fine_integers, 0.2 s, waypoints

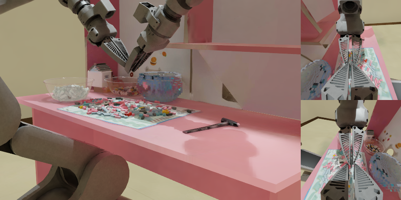R 475 -63 136, -2 71 -70, 98 14 11, 18. L 472 -43 151, 17 -70 -70, -99 -13 -11, 5. Camera -276 -986 258, 66 73 -19, 74 -67 0
47541,-6284,13578,-15987,-19231,-7866,1846,47202,-4273,15090,18843,-17249,8957,466

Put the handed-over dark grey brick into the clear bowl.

47499,-7321,14403,-16037,-19245,-7814,2000,47128,-3919,15393,18845,-17252,8962,71
